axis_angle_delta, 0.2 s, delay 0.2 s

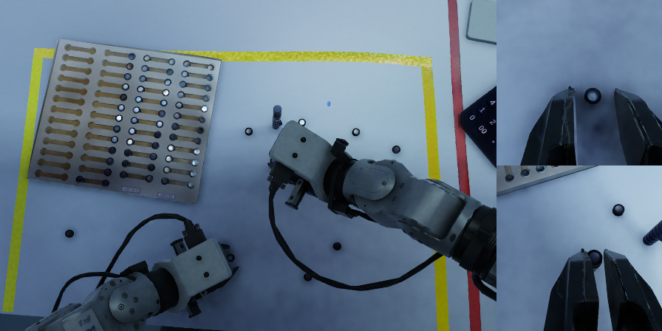R 285 -19 43, 31 65 -69, 90 -44 -1, 9. L 156 45 10, 33 -64 -69, -88 -47 1, 24. Camera 155 -1 689, 19 3 -98, 3 -100 -3

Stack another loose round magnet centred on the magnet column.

right position: 0.0 0.0 0.0; gripper: 2.5
left position: 0.1 0.0 0.0; rotation: -0.09 -0.99 -0.05 0.3; gripper: 0.0
